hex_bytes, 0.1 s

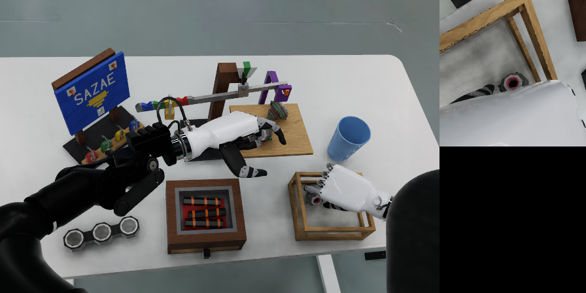R 337 855 388, -41 91 5, -82 -39 42, 55, tips -45 112 187, -44 184 202, -49 123 148, -68 130 137, -88 137 128. L 179 647 366, 87 25 -43, 49 -36 79, 59, tips 35 101 189, 37 192 199, 43 125 148, 65 130 140, 85 134 133. Camera 850, 11 86 51, 99 -13 0

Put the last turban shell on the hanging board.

800800800800800800DFC80082C7F27E479D809800800800800800800800800800800800800800800800570800800800800800800800800800800800800800800800
